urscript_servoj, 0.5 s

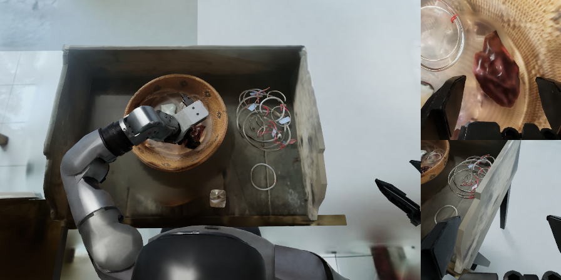R joints 35 -67 -80 -2 37 51 86, 170 -347 229, 72 41 -56, 46 -89 -6, 81. L joints -74 51 -59 -3 -80 70 2, 298 65 36, 22 -33 -92, -82 -57 1, 65. Camera 74 -1 665, 32 2 -95, 5 -100 0
servoj([0.6133, -1.1770, -1.3885, -0.0415, 0.6448, 0.8980, 1.4943]) # right
rq_move(0) # right
servoj([-1.2850, 0.8835, -1.0372, -0.0564, -1.4027, 1.2173, 0.0378]) # left
rq_move(51) # left

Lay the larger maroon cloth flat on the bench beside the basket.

servoj([-1.2625, 0.8504, -1.0738, -0.0198, -1.3365, 1.1698, 0.0151]) # left
rq_move(48) # left
